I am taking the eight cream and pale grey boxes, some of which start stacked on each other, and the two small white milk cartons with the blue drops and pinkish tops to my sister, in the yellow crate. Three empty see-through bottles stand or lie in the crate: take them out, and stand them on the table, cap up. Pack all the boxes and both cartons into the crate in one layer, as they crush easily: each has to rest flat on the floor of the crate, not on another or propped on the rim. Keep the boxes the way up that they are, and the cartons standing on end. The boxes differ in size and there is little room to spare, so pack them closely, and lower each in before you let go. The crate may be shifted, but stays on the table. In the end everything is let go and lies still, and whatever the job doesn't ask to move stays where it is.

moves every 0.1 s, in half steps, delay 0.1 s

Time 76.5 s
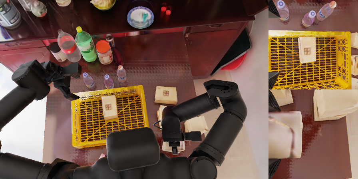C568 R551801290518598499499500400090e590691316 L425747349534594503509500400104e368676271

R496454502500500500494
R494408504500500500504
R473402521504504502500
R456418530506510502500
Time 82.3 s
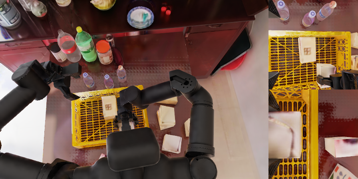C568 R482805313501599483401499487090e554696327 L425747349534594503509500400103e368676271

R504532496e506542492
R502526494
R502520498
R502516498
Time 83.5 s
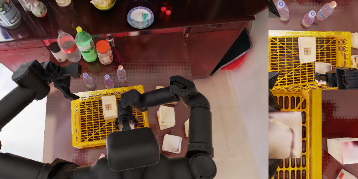C568 R483814313502599483401500487090e554707325 L425747349534594503509500400103e368676271

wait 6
R500500500500502500514
R500500500500502500506
hold
hold
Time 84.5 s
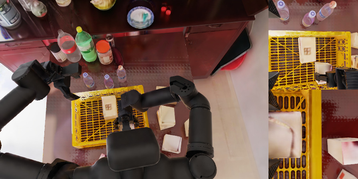C568 R483815313502599483401500488096e555707325 L425747349534594503509500400103e368676271

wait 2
R496492500497502516500
R494486498494506530500
R498486502496508534500
R494488500496506536500
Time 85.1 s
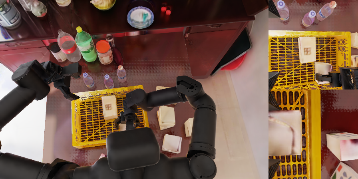C568 R481813313487597481402485491096e562707324 L425747349534594503509500400103e368676271

R484488497494504532500
R474490497495504528500
R466494494499504516500
R468500496
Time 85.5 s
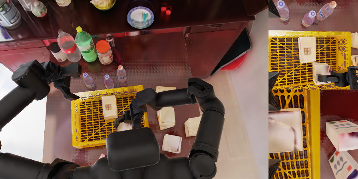C568 R477811313465592480407464496096e570709321 L425747349534594503509500400103e368676271

R458498492
R458498494
R460500494
R460500494
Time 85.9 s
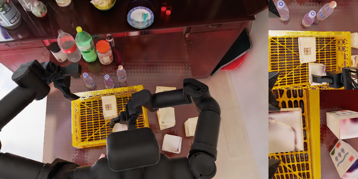C568 R469811312465592480407463496096e566710322 L425747349534594503509500400103e368676271

R460500494
R460500494
R460500496
R460500496
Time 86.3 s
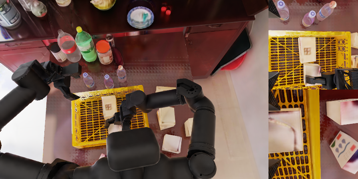C568 R461811311465591480407463495096e559712323 L425747349534594503509500400103e368676271

R460500494
R460498494
R474498497e482518495
R490498499e496514494
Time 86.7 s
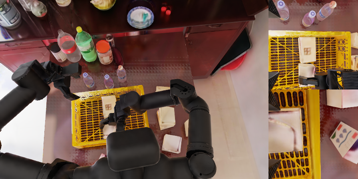C568 R455810310465592480407464495096e555713323 L425747349534594503509500400103e368676271

R502476498
R510450501
R506422506
R502406508
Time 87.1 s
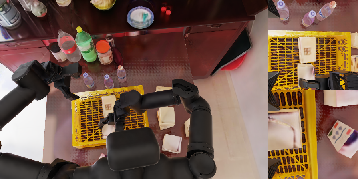C568 R456804309465591479407464496096e557712323 L425747349534594503509500400103e368676271

R498400506
R498400506
R498400506
R498400506
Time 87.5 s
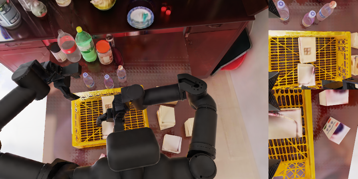C568 R456782309465591479407464496096e561703325 L425747349534594503509500400103e368676271

R498440506
R498480506
Re502508498
hold
